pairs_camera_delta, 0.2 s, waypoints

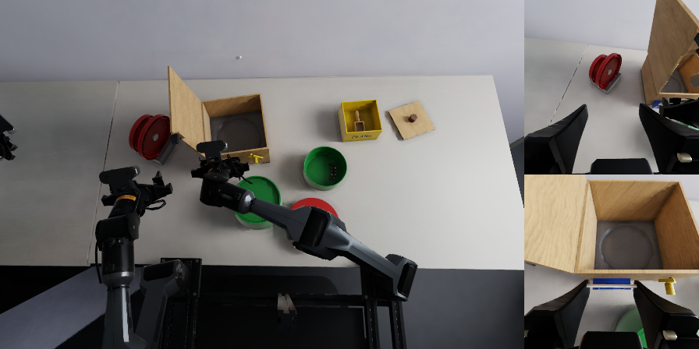R -119 -37 974, -2 -33 94, 99 -12 -2, 63. L -306 12 827, -11 -50 86, 98 -18 3, 75. Camera 1031, -5 -30 -95

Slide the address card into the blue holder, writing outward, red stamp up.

R: position x=+1 y=+4 z=+13 rotation rx=-0.1 ry=+0.2 rz=-0.1 grip=-41 | L: rotation rx=+0.1 ry=+0.1 rz=+0.2 grip=+1
